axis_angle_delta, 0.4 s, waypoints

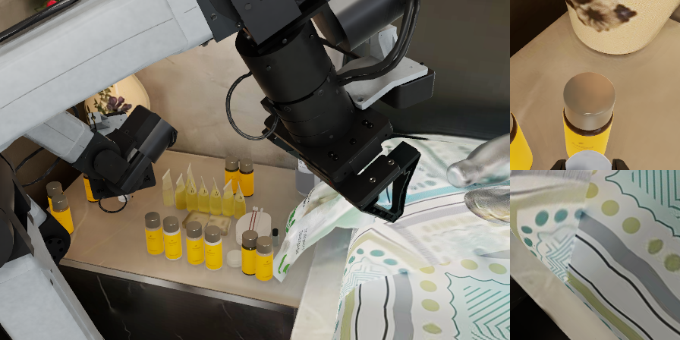R 276 -185 315, 51 2 -86, 3 -100 0, 98. L 187 332 69, 18 85 -50, 98 -17 6, 19. Camera -34 -539 615, 42 74 -53, 87 -49 0

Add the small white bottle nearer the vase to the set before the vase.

right rotation: -0.23 -0.87 0.45 0.1; gripper: 9.8
left position: -0.8 0.0 -0.3; rotation: 0.36 0.62 0.70 1.4; gripper: 0.7
